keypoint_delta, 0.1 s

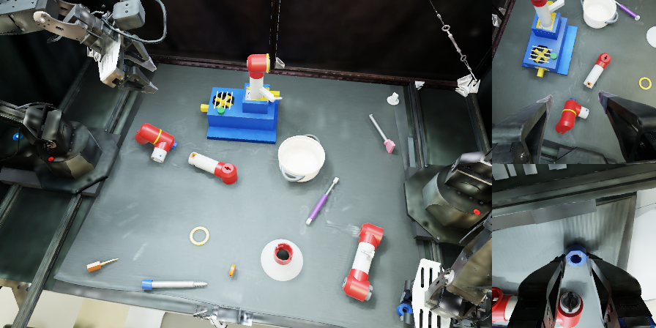R 317 759 128, 0 100 0, -31 0 -95, 25. L -209 512 548, 61 78 11, 17 0 -99, 59. Camera 777, -1 84 54, 100 2 0

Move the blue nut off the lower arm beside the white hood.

R499482501492500476507499523 L500500500500500496499500504
